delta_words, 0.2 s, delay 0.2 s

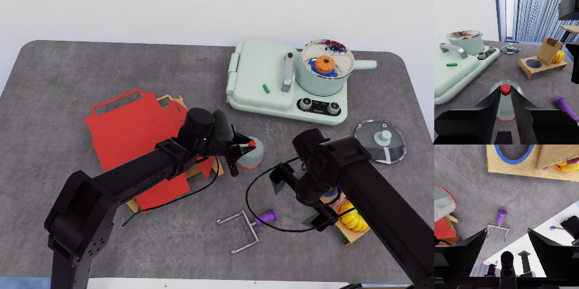R 198 729 231, -17 98 -8, 63 4 -78, 87. L 110 733 398, 89 40 24, 26 0 -97, 19. Camera 850, 3 88 48, 100 -3 0

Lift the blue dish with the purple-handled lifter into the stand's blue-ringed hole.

R left 16 down 9 away 2 tipnear 2 cw 9 open 1 L right 0 tipaway 0 close 19
